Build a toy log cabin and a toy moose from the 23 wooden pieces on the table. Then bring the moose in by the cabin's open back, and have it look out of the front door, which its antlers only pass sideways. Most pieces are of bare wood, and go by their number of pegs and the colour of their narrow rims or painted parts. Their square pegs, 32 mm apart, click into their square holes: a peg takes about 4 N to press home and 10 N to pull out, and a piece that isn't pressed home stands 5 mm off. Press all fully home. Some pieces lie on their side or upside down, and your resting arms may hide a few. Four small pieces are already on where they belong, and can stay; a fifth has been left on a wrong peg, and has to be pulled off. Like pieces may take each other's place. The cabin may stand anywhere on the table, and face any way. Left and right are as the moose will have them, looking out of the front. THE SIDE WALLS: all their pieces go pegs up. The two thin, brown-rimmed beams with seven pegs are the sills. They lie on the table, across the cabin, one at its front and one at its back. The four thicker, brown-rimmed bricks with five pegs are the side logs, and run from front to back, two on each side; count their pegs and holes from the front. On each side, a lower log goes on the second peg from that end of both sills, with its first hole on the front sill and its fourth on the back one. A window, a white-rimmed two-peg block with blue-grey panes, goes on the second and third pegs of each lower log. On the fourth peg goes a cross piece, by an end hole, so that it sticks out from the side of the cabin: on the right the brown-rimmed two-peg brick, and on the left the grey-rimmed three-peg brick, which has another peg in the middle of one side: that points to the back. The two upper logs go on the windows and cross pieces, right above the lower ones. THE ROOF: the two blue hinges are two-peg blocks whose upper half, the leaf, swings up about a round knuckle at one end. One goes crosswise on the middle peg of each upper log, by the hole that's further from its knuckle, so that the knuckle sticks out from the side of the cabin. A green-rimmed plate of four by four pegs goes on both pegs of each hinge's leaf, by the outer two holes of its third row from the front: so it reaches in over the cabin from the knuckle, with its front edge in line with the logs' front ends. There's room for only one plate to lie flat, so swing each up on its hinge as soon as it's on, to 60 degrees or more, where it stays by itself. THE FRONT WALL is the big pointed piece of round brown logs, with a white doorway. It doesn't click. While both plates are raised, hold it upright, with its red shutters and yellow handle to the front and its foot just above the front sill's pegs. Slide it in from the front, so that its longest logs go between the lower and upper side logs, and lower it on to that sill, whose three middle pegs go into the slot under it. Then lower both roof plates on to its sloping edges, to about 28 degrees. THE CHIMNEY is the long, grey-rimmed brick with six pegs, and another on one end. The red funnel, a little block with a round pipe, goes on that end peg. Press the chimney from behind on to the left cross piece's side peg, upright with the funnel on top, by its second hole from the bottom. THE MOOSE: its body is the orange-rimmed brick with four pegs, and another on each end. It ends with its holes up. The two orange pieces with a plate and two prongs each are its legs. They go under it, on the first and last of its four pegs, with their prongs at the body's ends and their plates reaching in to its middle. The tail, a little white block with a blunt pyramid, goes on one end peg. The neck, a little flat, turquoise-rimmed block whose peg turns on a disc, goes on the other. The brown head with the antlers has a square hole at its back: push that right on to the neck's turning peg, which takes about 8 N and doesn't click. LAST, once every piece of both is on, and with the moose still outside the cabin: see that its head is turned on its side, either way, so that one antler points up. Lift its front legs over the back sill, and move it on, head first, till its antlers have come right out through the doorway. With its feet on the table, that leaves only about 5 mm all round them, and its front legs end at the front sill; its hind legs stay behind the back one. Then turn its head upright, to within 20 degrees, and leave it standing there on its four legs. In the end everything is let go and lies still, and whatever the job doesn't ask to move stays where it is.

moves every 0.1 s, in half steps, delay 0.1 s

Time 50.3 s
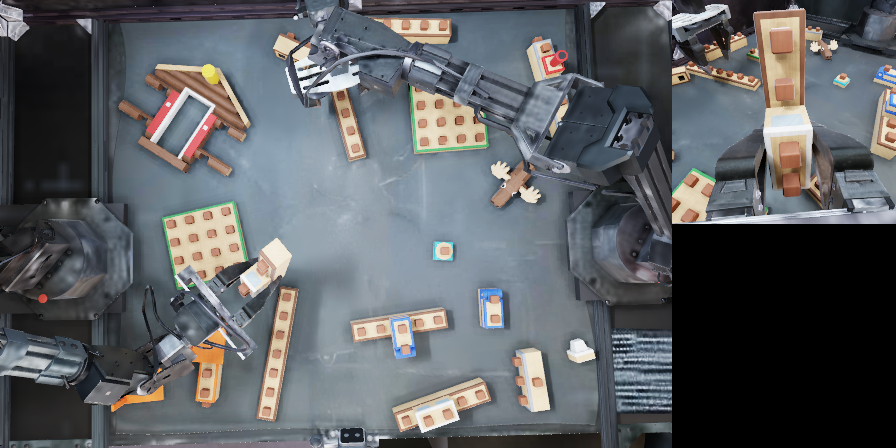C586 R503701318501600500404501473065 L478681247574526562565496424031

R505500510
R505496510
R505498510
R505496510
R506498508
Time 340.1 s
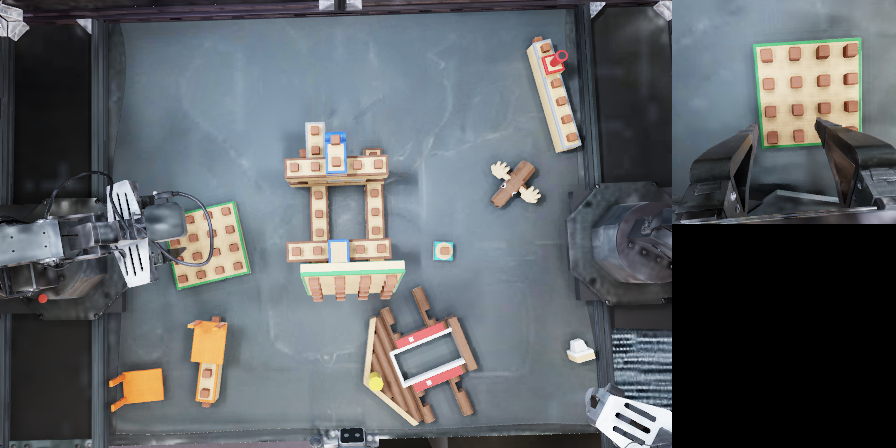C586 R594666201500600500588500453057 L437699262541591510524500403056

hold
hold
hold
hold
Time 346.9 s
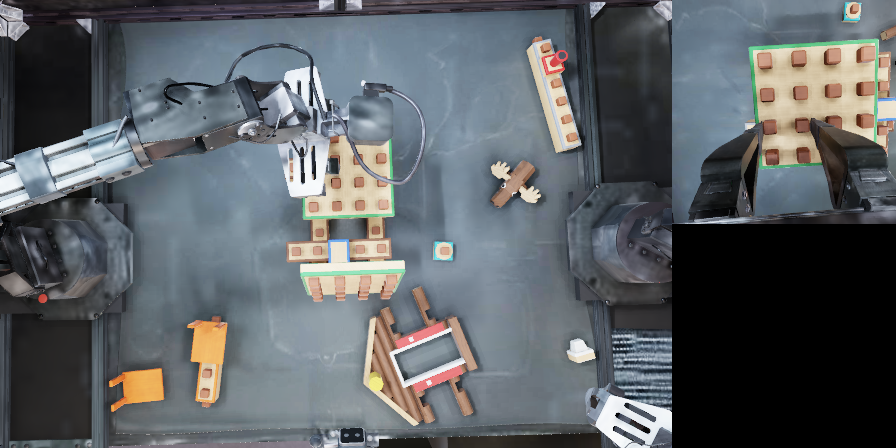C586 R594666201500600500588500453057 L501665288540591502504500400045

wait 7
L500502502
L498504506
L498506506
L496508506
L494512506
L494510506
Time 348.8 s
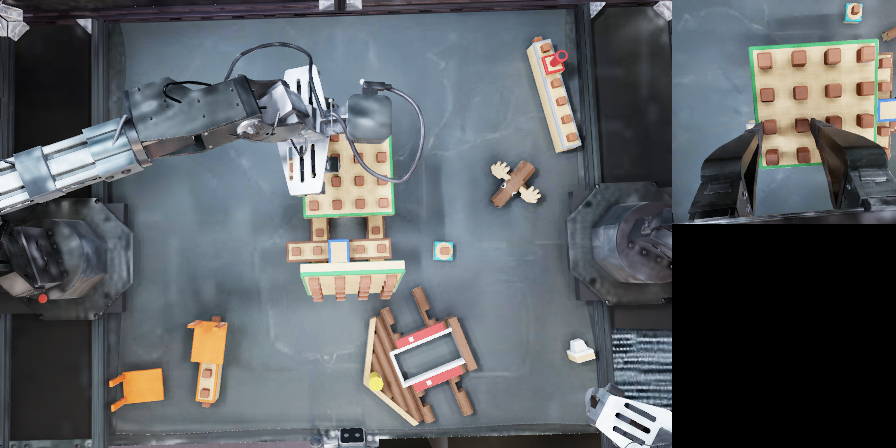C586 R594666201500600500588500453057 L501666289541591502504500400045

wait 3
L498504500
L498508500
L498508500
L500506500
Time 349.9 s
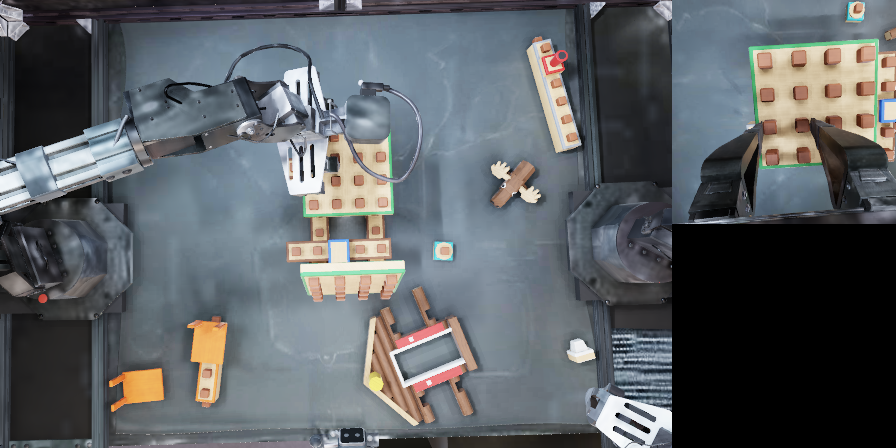C586 R594666201500600500588500453057 L501667289542591502504501400045

L498512500
L498512500
L498510498
L498512500
L498512498
L498510498
L498506498
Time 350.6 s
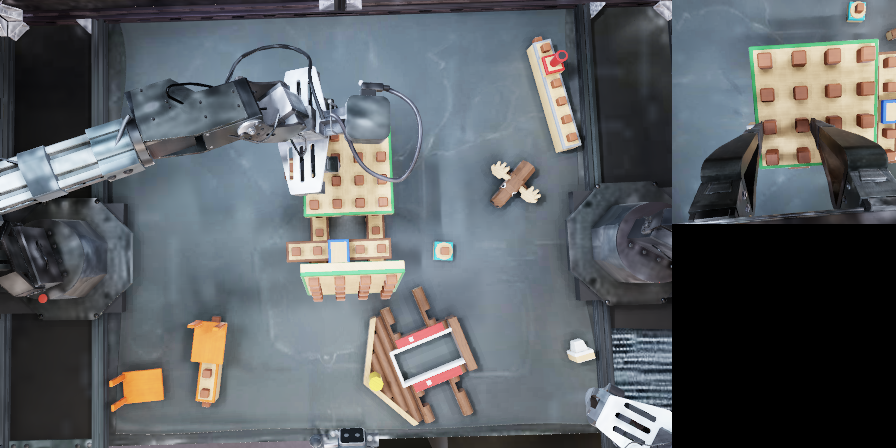C586 R594666201500600500588500453057 L501668289541591502504501400045

L498504498
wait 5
L498506498
L496512500
L494518500500500504490
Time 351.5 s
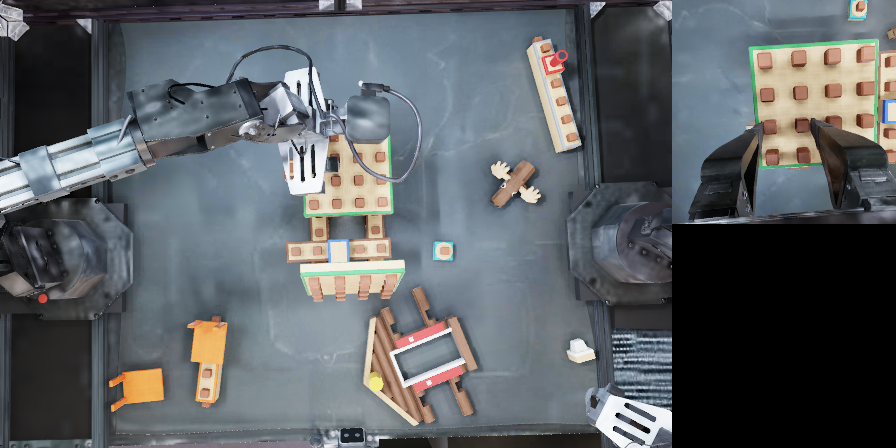C586 R594666201500600500588500453057 L501669289542591502505501400045

L494522498
L492526496498502506490
L492528500498502506490
L490532497498502508490
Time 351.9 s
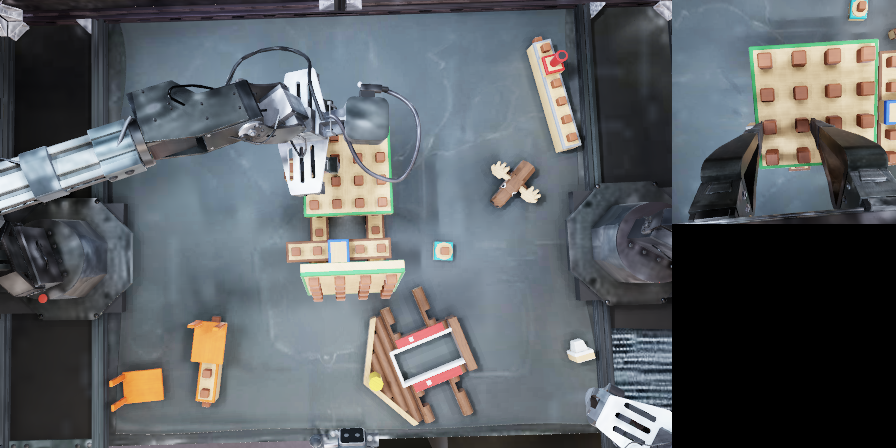C586 R594666201500600500588500453057 L501670289542591502504501400045

L488536495497500510490
L490530496498502508490
L490530496498502508490
L490530497498500508490
L490530496498502508490
L494518498498500506490
L498506500500500502490
L498498500
L502494500500500500490
L500496500
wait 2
L502496498
L502496498
hold
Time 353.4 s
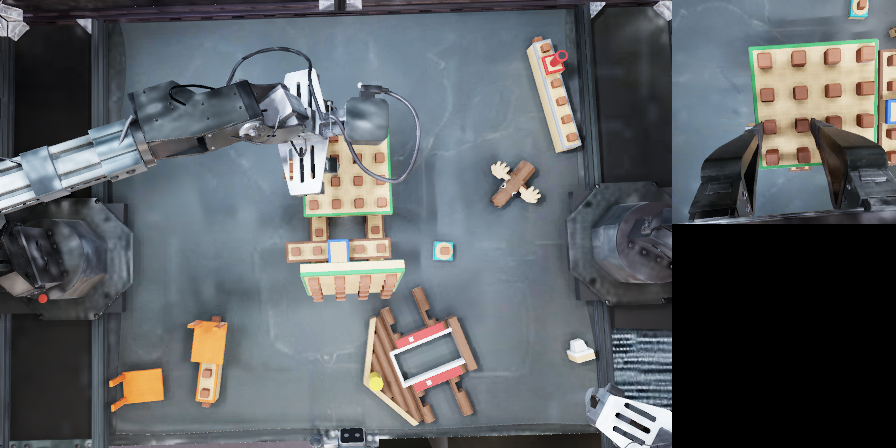C586 R594666201500600500588500453057 L501670289541591502504500400045

L502496502
hold
hold
L502496500
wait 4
L502496504490500497490
L500494508478500499490
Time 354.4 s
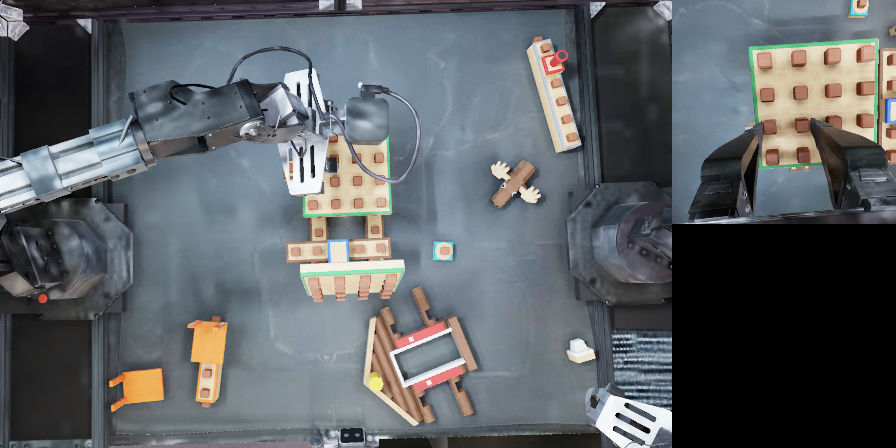C586 R594666201500600500588500453057 L501670289541591501504499400045

L502494506468500498490
L502492506466500496490
L499494510466500496490
L500494508466500496490
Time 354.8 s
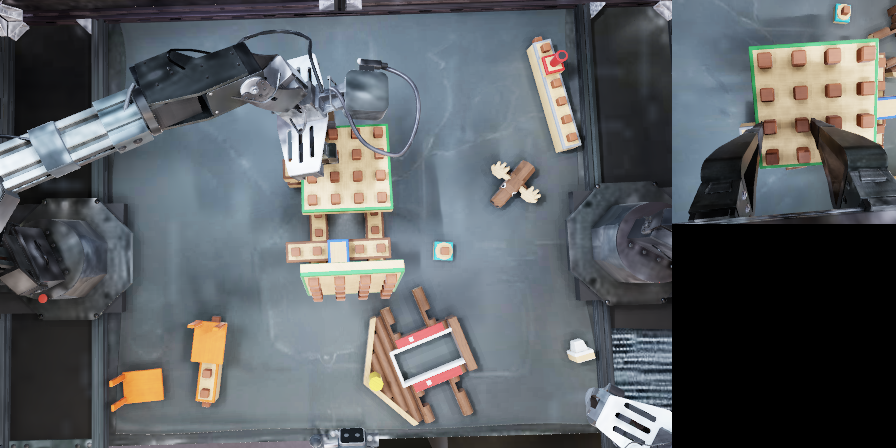C586 R594666201500600500588500453057 L500669291541590484504480402045

L502494508466500496490
L499494510466500496490
L501496510466502496490
L501494510466502496490
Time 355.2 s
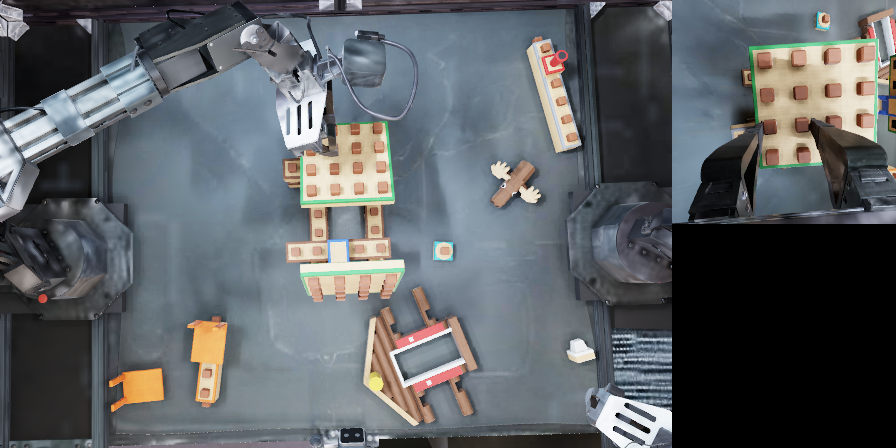C586 R594666201500600500588500453057 L500668292542584466504461408045

L501494510466502496490
L499496510466500496490
L499498510466500496490
L499498510466500496490
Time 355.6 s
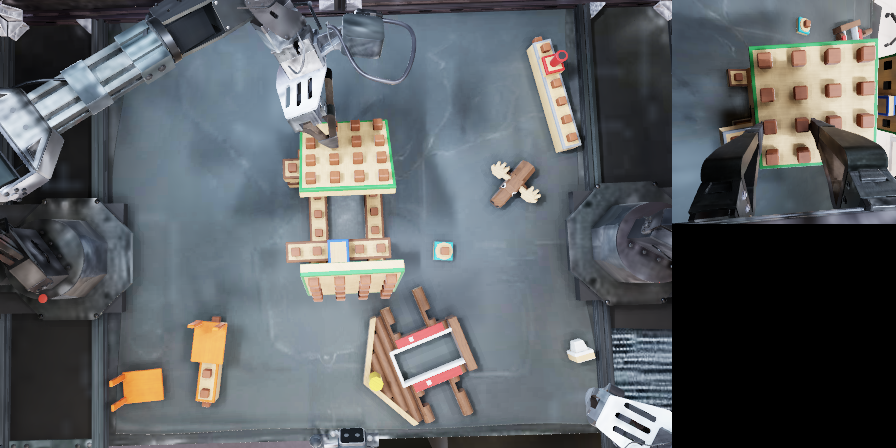C586 R594666201500600500588500453057 L500667294543575450504443418045

L501498512466500496490
L501498510466502496490
L499500510466500496490
L499500512466500494490
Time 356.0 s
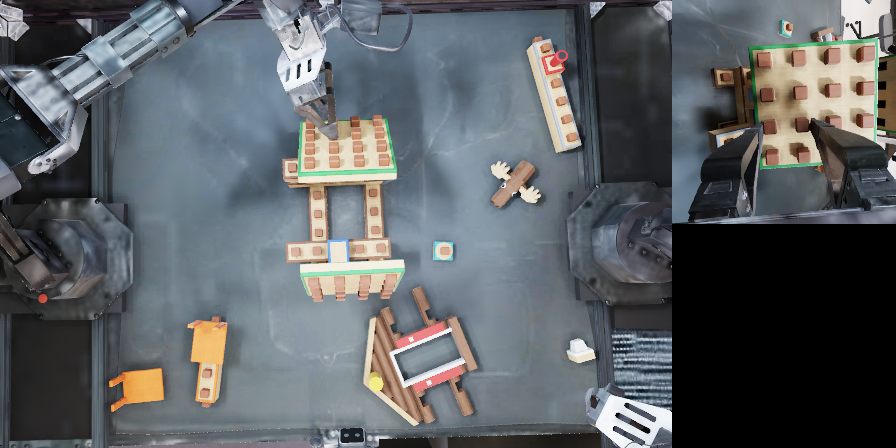C586 R594666201500600500588500453057 L500667296543564436503428431045

L499498510466500494490
L499500510466500496490
L499500510466500496490
L501500510466500496490
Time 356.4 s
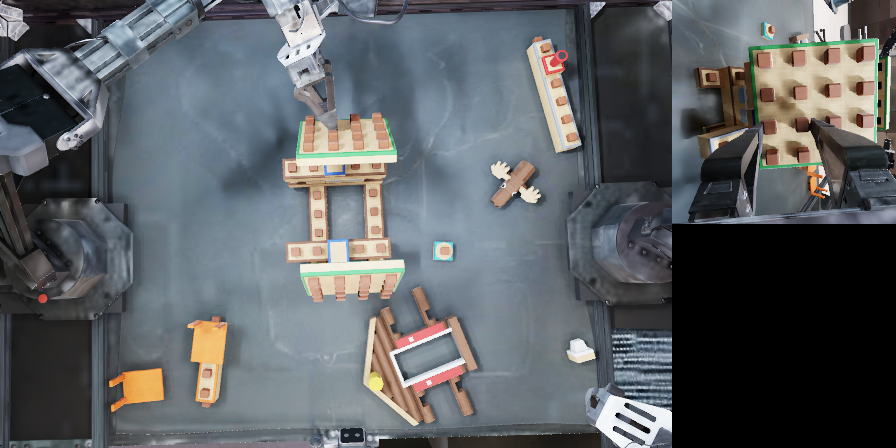C586 R594666201500600500588500453057 L500668298544549425502415447045

L501502510466500496490
L499502510466500496490
L500504508466500496490
L499502510468500496490
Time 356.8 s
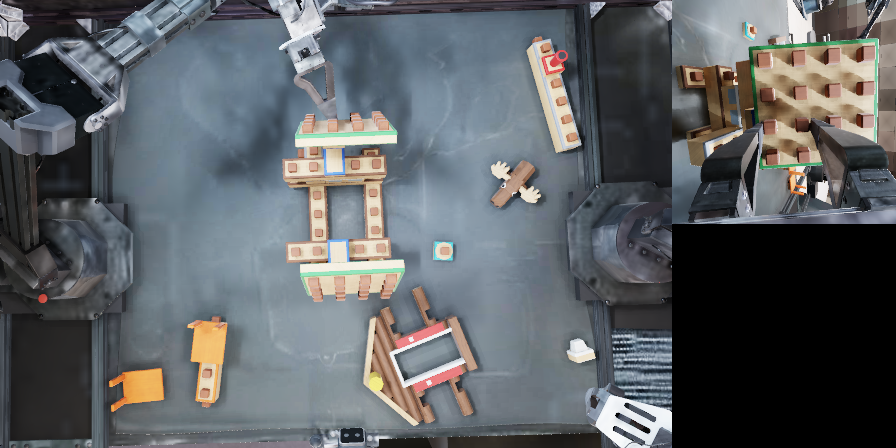C586 R594666201500600500588500453057 L500668300544532416501406465045

L500502506478500497490
L502500502490500497490
hold
hold
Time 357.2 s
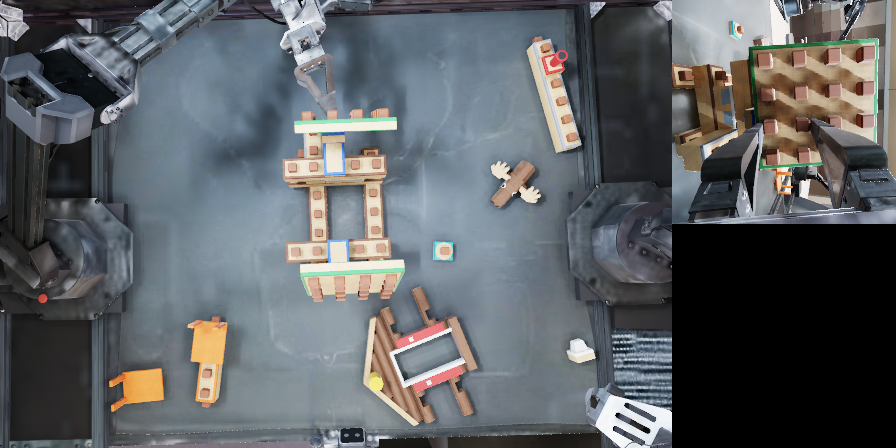C586 R594666201500600500588500453057 L500669301544524414501404474045

hold
hold
R478506493504490502500 L500498498500498498514
R457512484508482504500 L500498500500498498513
R418520468512470507500 L500498500500500498511
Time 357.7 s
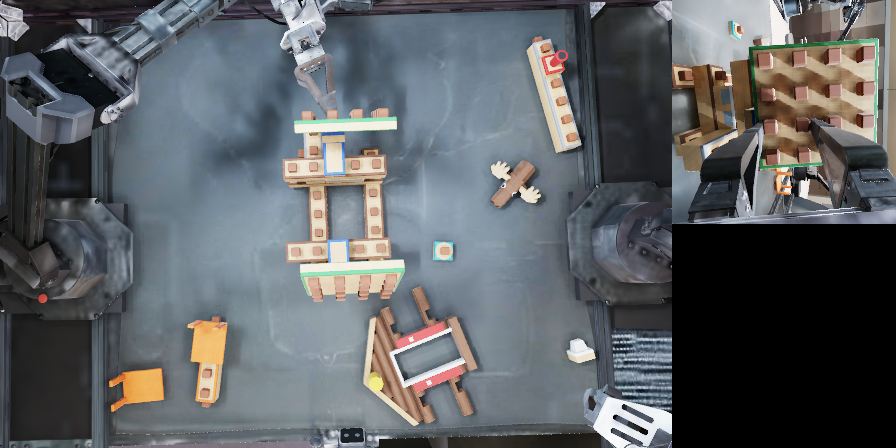C586 R591668200499600502591502458057 L500669301545524414501404474056

R388524458516462509500 L498494498
R366528459520456509505 L487488519
R358528463520454509505 L478484541
R353528471522456507506 L474440547511502489500
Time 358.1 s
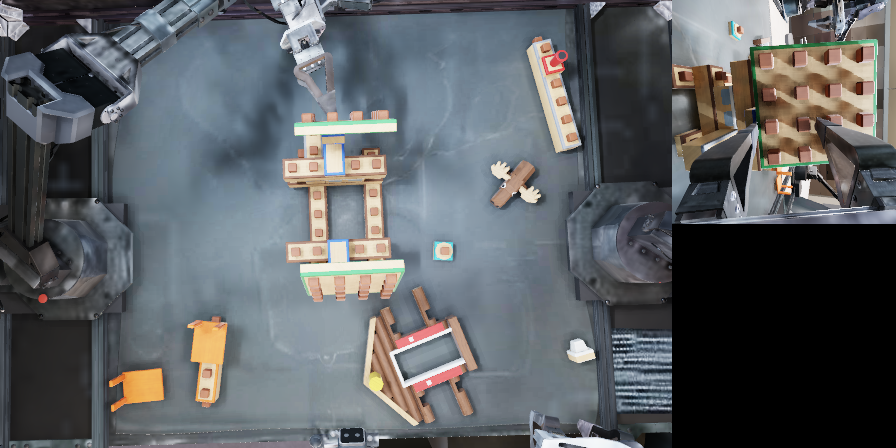C586 R571673193493599513599509486061 L499668302544524413500404474056

R351528476524456505500 L472398543523504479500
R350528486524458501500 L471364519531506474500
R352528495524460499500 L468338498538508468500
R354528505526464497500 L465338470540506468500
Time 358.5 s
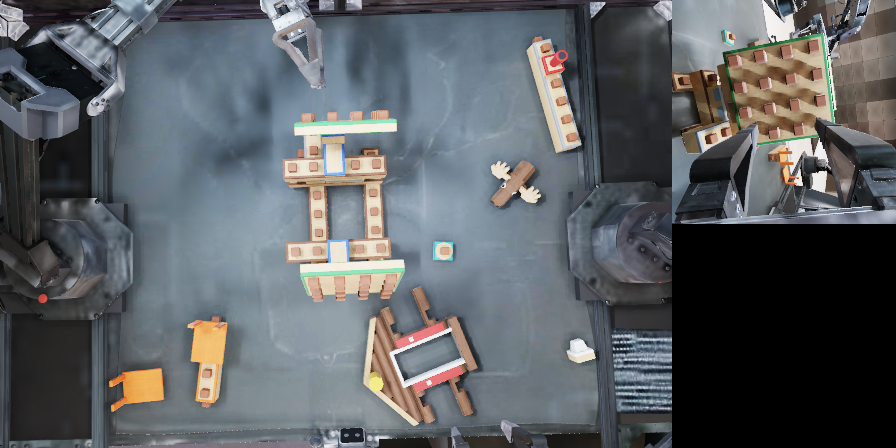C586 R546680189487596524598509516064 L495650307545529415487409461056

R355530513526468495500 L462344454540502468500
R377530518522474495500 L460362426538498470500
R395528525516480497500 L461382408535496472500
R431526525510488499500 L460416382538492468500
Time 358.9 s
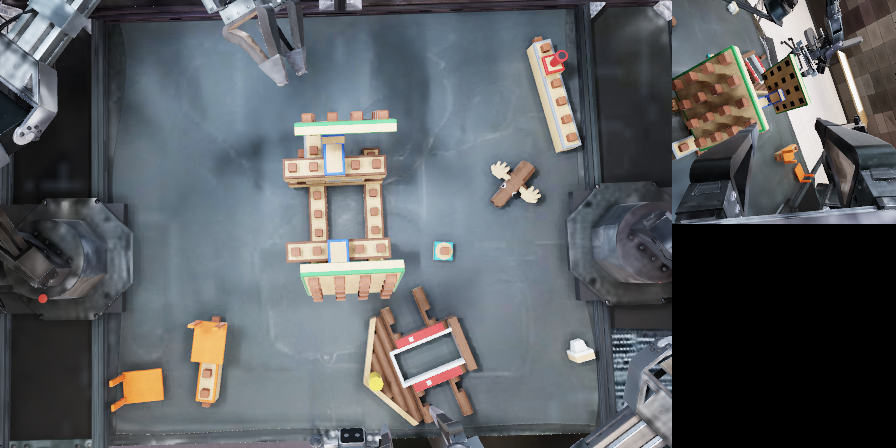C586 R524688191486592536594501535064 L487626297551539423471424442056

R455526524506494498500 L463446366540490464500
R475522519 L468510372548484464500
R483514515 L475566391554478467500
R489502511 L485620439555476479500
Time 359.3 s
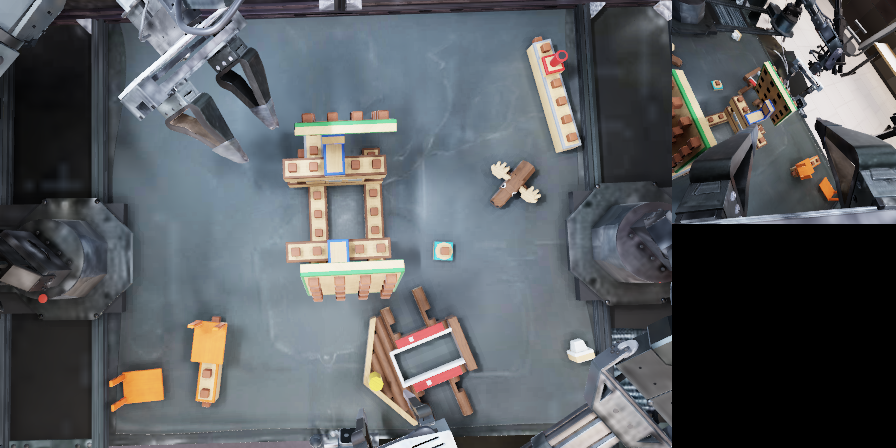C586 R519694194486591538593499537064 L481623275567545441461454421056

R496498510 L493648478551474489500
R497492510 L499662514544476502500
R498490508 L498660530540478508500
R498490508 L498640536531482512500
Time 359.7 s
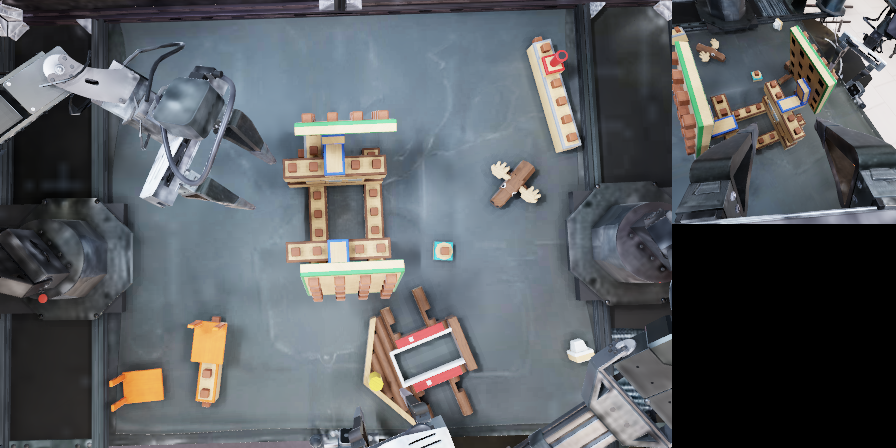C586 R519695194486592538593499537064 L480648274576555466470483406056

R497490510 L496618534525486513500
R498492508 L497586526517490511500
R498490504 L499568518511494511500
R500490500 L499554512507496510500
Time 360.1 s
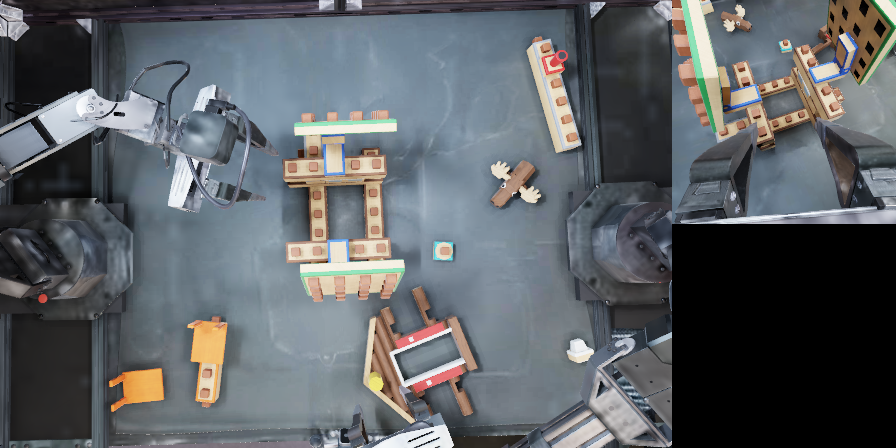C586 R518695195486591538593499537064 L479662279576562480477496403056

R500492498 L497548510505496510500
R500490498 L498546508503498510500
R500490498 L500544508504498508500
R500494500 L500536504502498508500
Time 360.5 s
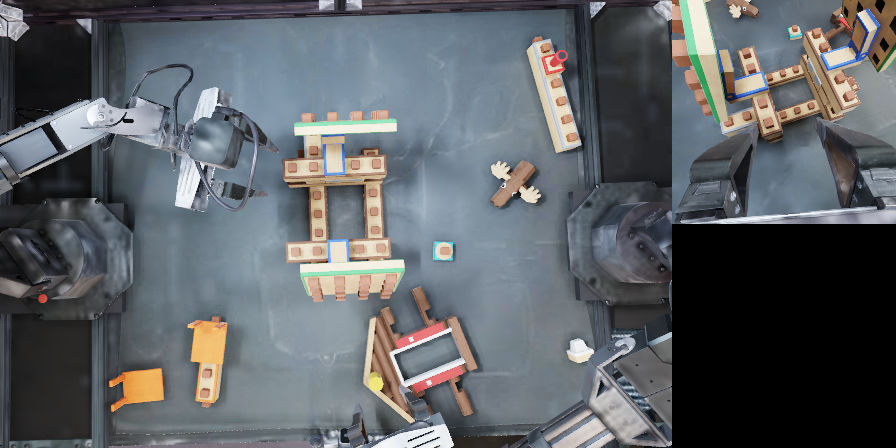C586 R518695195486591538593499537064 L479667281574565484479500402056

R500496498 L500526502500498506500
L500520498498500506500
L500520498496500506500
L502518498496500506500
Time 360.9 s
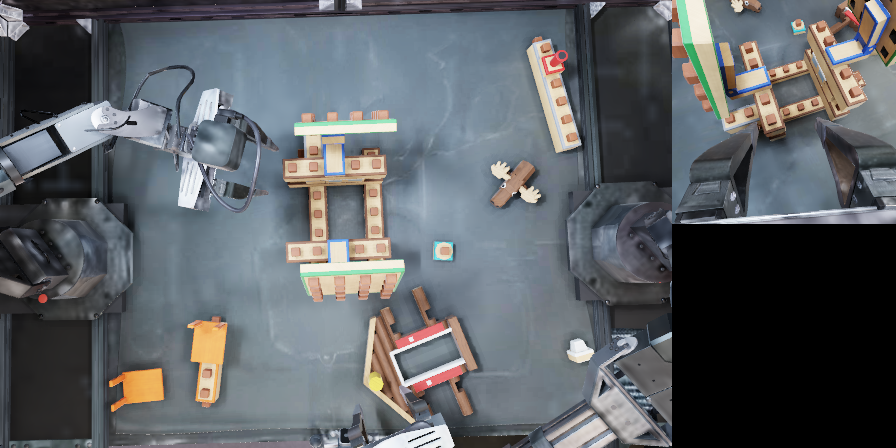C586 R518694195486591538593499537064 L478668281574566485479501402056

L500518498496500506500
L500512498
L502506500
L502502498
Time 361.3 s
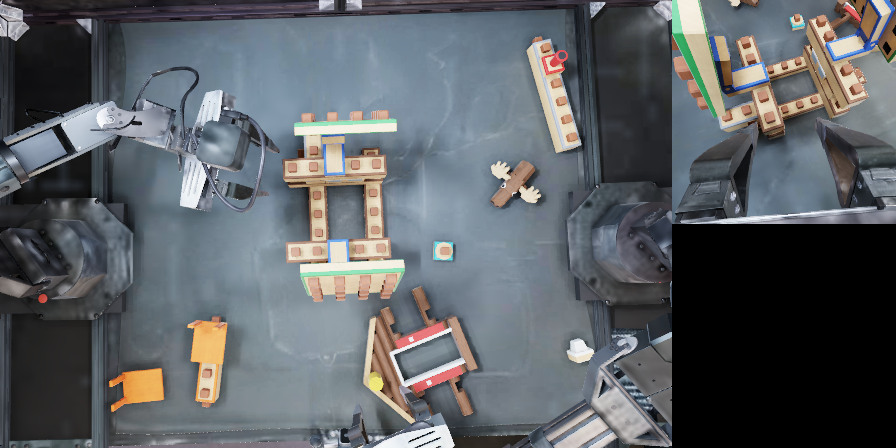C586 R518694195486591538593499537064 L478670281572567484479499402056

L502500500
hold
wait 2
R497514512
R497526522
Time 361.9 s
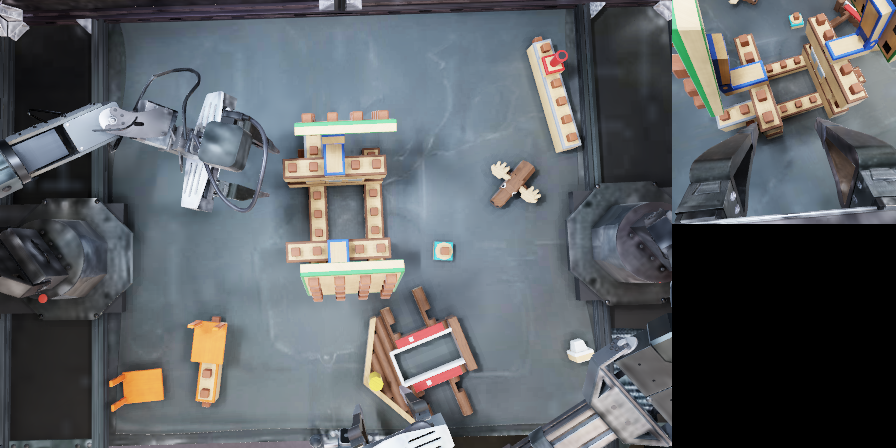C586 R518695196486591538593499537064 L478670280572567484479499402056

R499526520
R495524520
R495524516
R495522512
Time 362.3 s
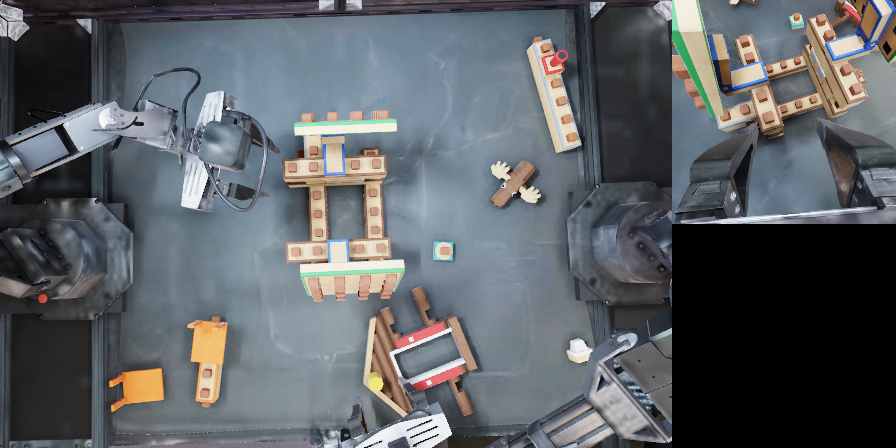C586 R518699198485591538592499538064 L479670281572567484479499402056

R497522512
R499524514
R497524512
R497524512
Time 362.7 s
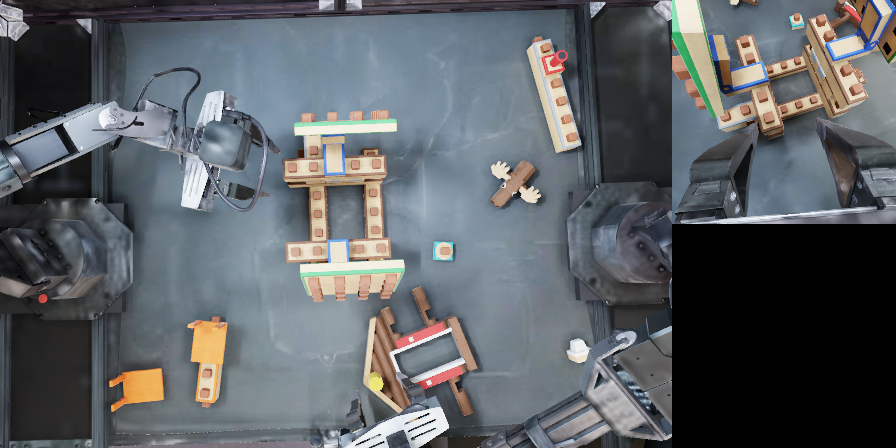C586 R517701199485592537592500539064 L479670281572567484479499402056

R499522512
R500518506
R500514500500502498500
R500514500
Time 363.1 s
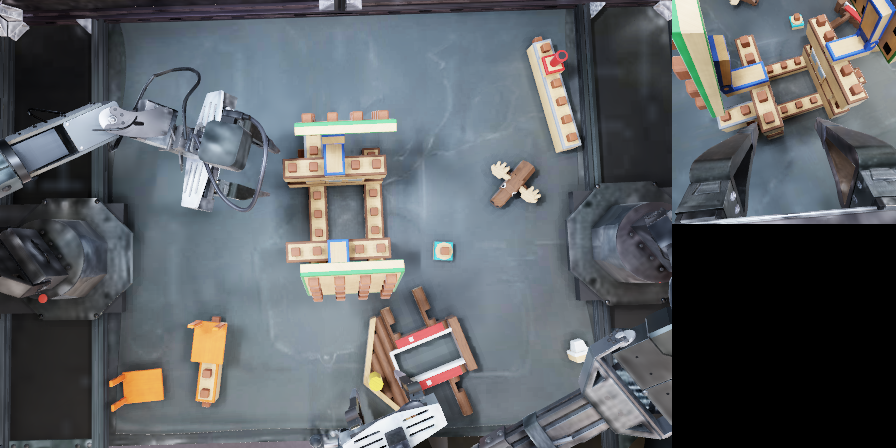C586 R517701200484592537592500539064 L479670281572567484479499402056

R500514500
R500514502
R500514500
R500514500
R500514500
R500510502
R498504500
R498502502
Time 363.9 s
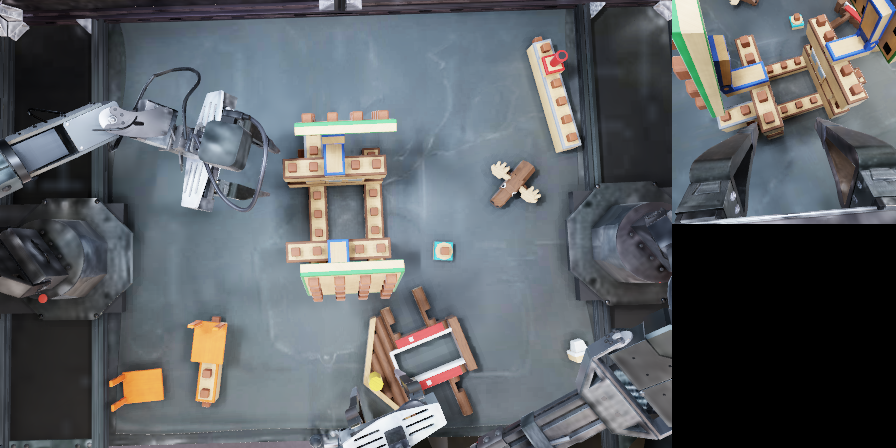C586 R517703200485592537592499538064 L479670281572567484479499402056

hold
hold
hold
R500500500500500500460
R500500500500500500460
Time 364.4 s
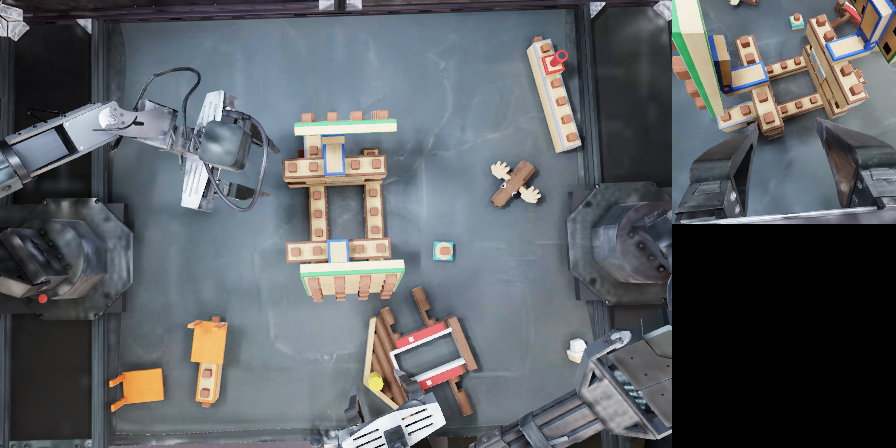C586 R517703200485592537592500538052 L479670281572567484479499402056

R500500500500500500460
R500500500500498502468
R500500500500500500479
R502500500500500500479
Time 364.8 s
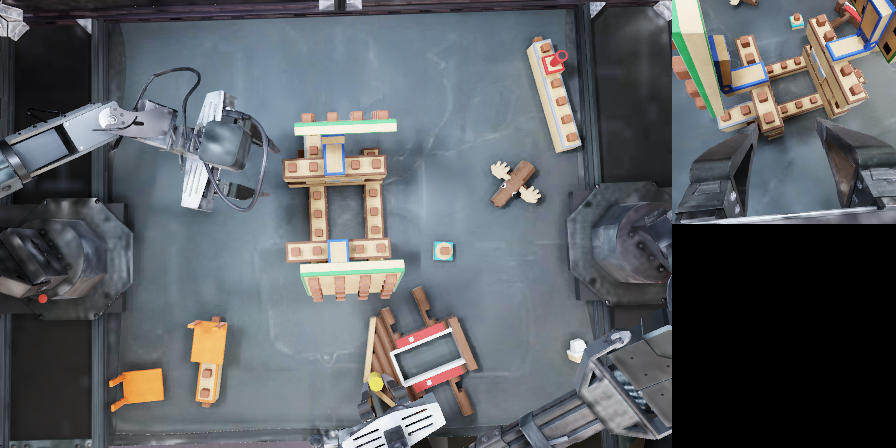C586 R517703200485592537592500538022 L479670281572567484479499402056

R500500500500500500479
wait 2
R500476500
R500452500
R531430528500498502490
R559414553500496504490
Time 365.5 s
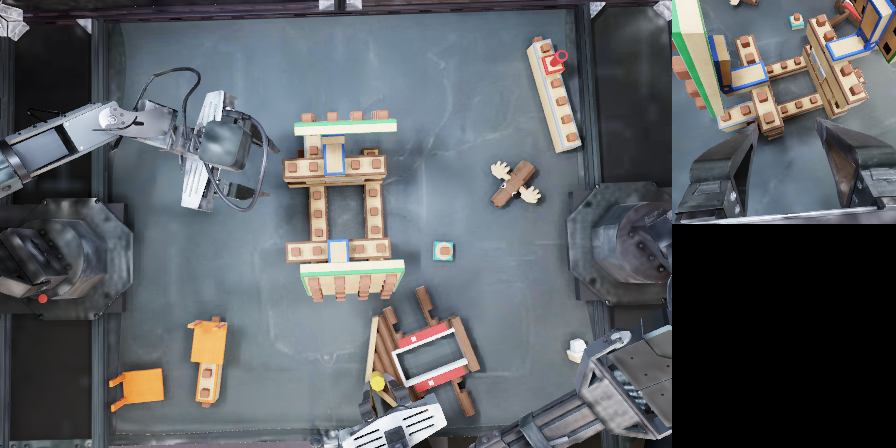C586 R519700201487592538593498537022 L479670281572567484479499402056

R584412584499496510490
R591422601501498514490
R588428615503504522490
R580434622503508528490
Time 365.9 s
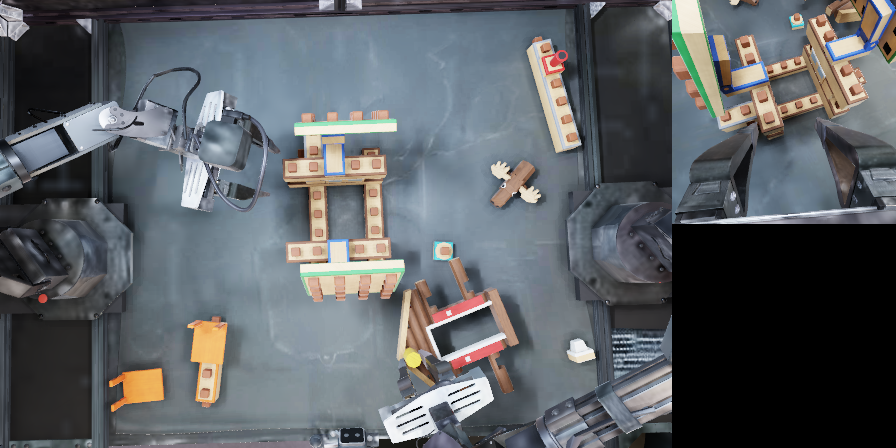C586 R534687217480590538593505537022 L479670281572567484479499402056

R565436631504514540490
R555438639503520550490
R539438638503522560490
R527438636503524566490
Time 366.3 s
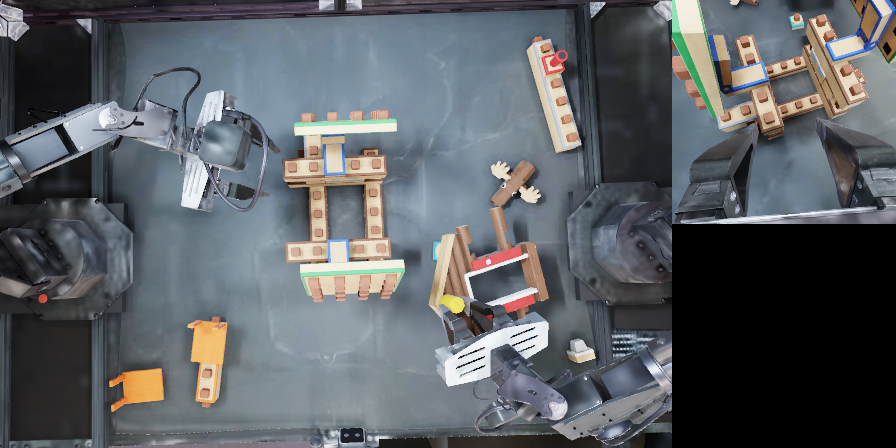C586 R544675240460581542591532525022 L479670281572567484479499402056

R512440621500522570490
R505444606500520572490
R496446588498514574490
R492448576496510574490
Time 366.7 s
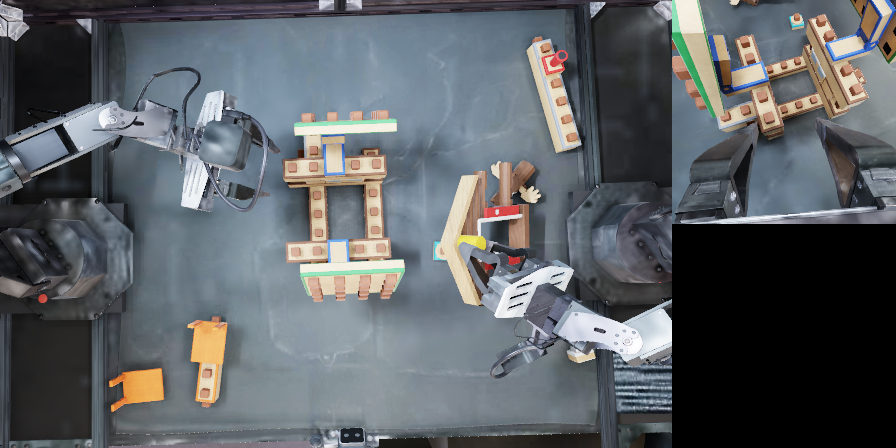C586 R546664259435559548570570509022 L479670281572567484479499402056

R487452563494504572490
R485460553494500572490
R484480539497496562490
R485494529501492554490
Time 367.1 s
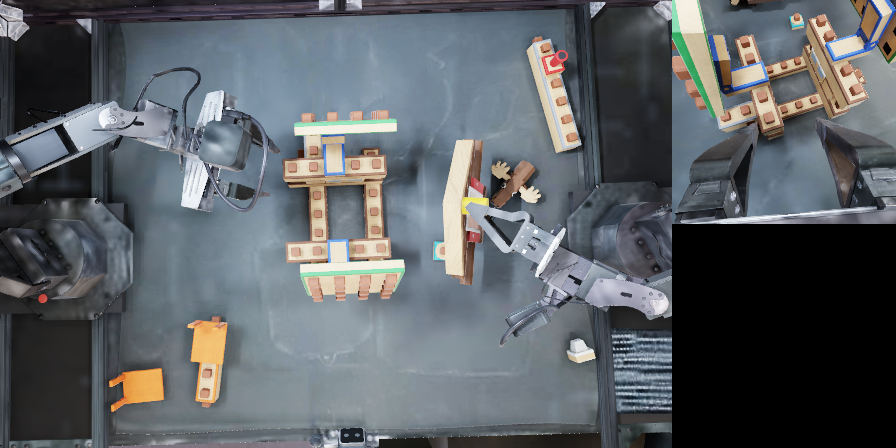C586 R545656269417529547532595499022 L479670281572567484479499402056

R477514515506488542490
R472530509508486536490
R464534494507482528490
R463532482507480522490
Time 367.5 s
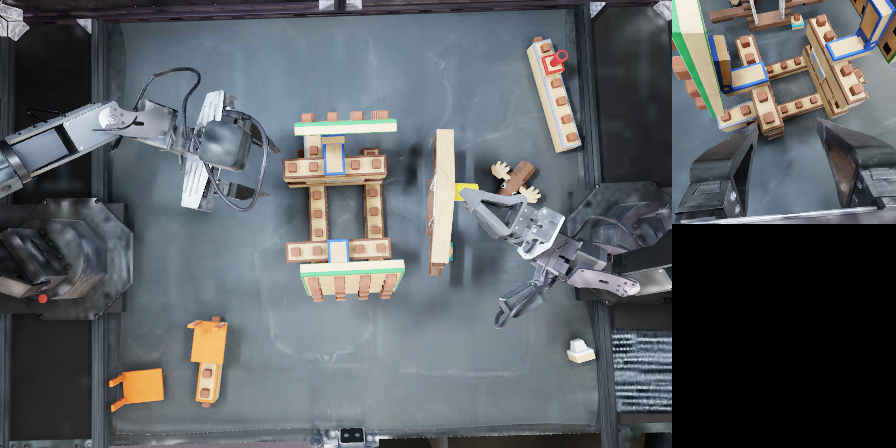C586 R541659272410507542507600497022 L479670281572567484479499402056

R465524482505484512490
R467516486506490504490
R478508493
R484500497
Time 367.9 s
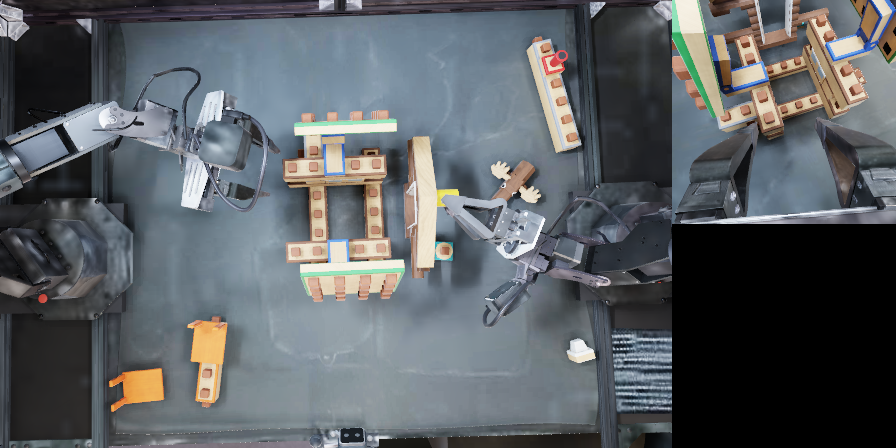C586 R536663270407503536503600500022 L479670281572567484479499402056

R490498497
R494498500
R494498500
R496500500
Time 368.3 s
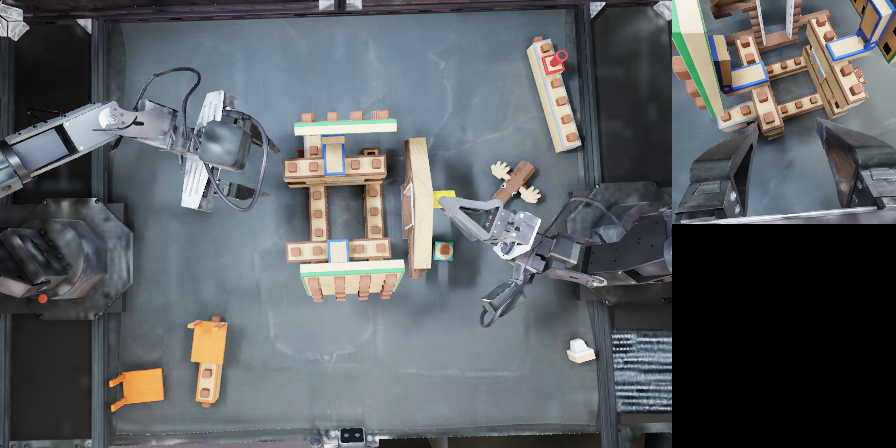C586 R536663270407502536502600500022 L479670281572567484479499402056

R496498500
hold
hold
hold
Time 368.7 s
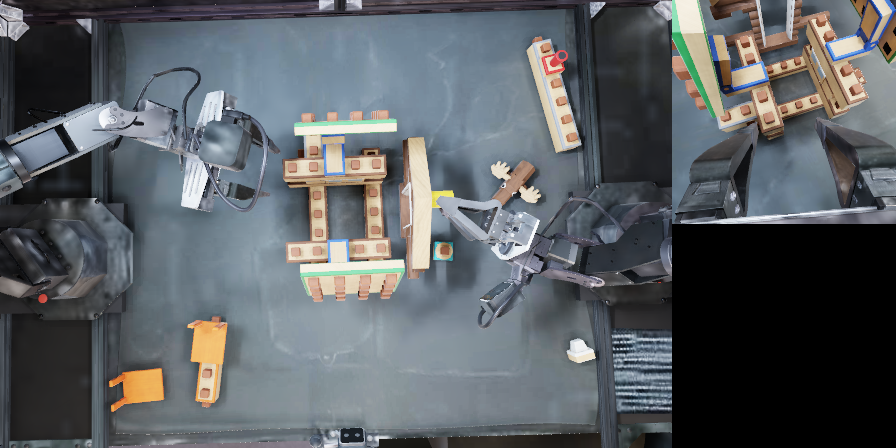C586 R535663270407502536502600500022 L479670281572567484479499402056

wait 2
R492498502500498502490
R484496501
R486496503
R486496501
R486498501500498502490
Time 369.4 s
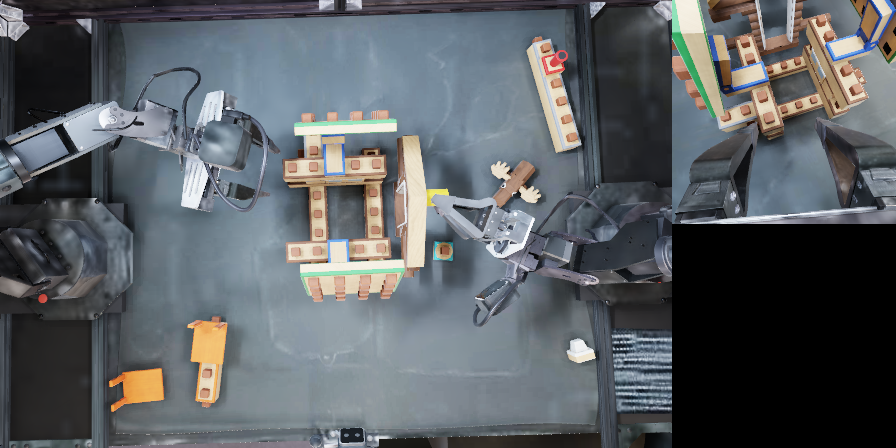C586 R533662271407500536500600500022 L479670281572567484479499402056

R484500501
R484498501
R484496499
R490500497
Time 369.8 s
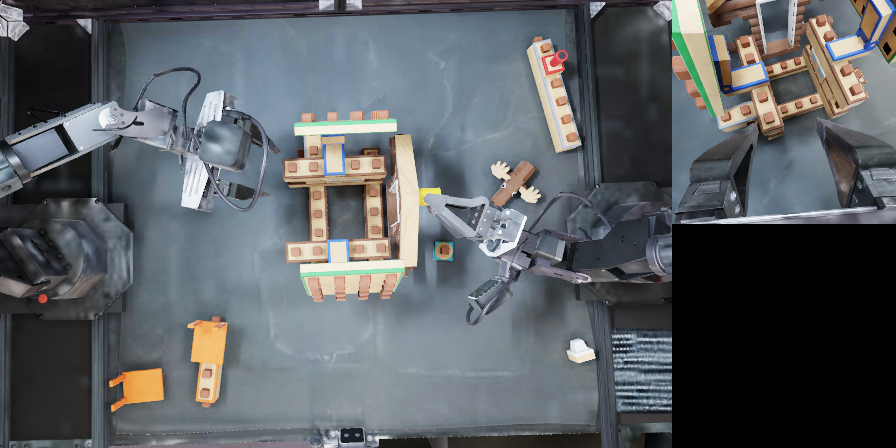C586 R530661271406499535499600501022 L479670281572567484479499402056

R494500498
R498502500
hold
hold
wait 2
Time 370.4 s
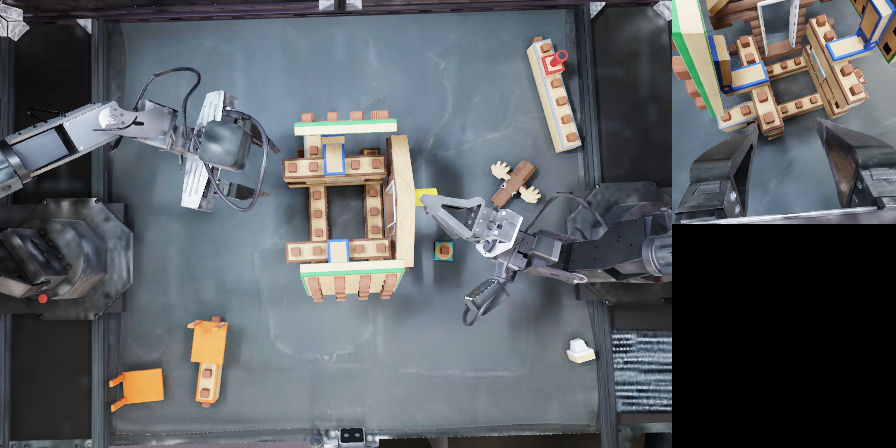C586 R529661271406499535500600500022 L479670281572567484479499402056

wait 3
R496500500
R490500499
R486500499
R484500499
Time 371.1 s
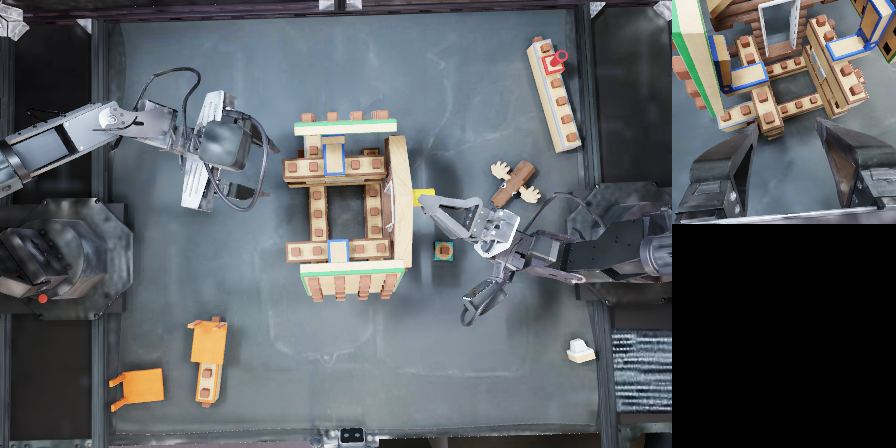C586 R528661271406500535500600500022 L479670281572567484479499402056

R484500499
R482500499
R482500499
R482498499
